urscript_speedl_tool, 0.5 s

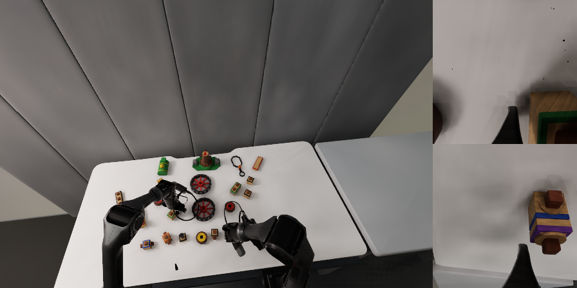R 161 934 295, 54 81 25, -42 0 91, 45. L -228 989 422, 0 100 0, 86 0 -51, 52. Camera 1007, -2 76 65, 100 3 0

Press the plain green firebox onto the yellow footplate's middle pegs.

speedl(in_tool([0.000, 0.000, 0.000, 0.00, 0.00, 0.00]), a=5) # right
rq_move(139) # right
speedl(in_tool([0.001, 0.002, 0.001, -0.01, 0.00, -0.01]), a=5) # left
rq_move(255) # left
